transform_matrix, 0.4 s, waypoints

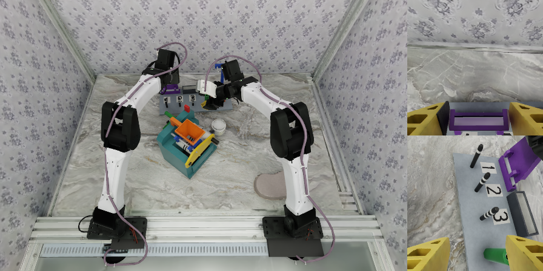R 493 -1 126, 29 70 -65, 94 -8 33, 46. L 628 163 125, 73 7 -67, 8 -100 -2, 49. Camera -112 -3 855, 50 1 -86, 0 -100 -1
right matrix: -0.184 0.940 0.287 0.493 0.709 -0.075 0.701 -0.001 0.681 0.332 -0.653 0.126; gripper: 0.046
left matrix: 0.674 0.083 0.734 0.628 0.042 -0.996 0.074 0.163 0.738 -0.019 -0.675 0.125; gripper: 0.049

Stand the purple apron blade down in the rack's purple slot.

right matrix: -0.184 0.940 0.287 0.494 0.709 -0.075 0.701 -0.001 0.681 0.332 -0.653 0.127
left matrix: 0.679 0.083 0.729 0.631 0.037 -0.996 0.079 0.163 0.733 -0.026 -0.679 0.116; gripper: 0.007
